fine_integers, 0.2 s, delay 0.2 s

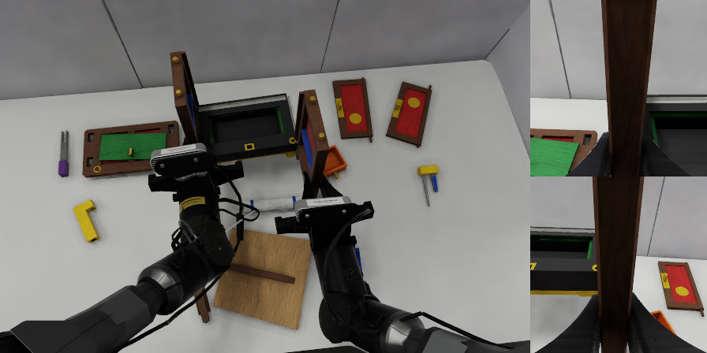R 378 -95 171, 97 6 -26, 7 -100 3, 16. L 461 93 165, 94 8 -33, 8 -100 -1, 16. Camera 156 6 760, 37 -4 -93, -9 -100 1
37816,-9467,17059,-24719,-1180,-19062,1574,46075,9254,16539,-25139,-891,-17883,1578

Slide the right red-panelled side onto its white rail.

38347,-9116,16801,-24867,-1333,-18873,0,46061,9291,16503,-25167,-888,-17865,0
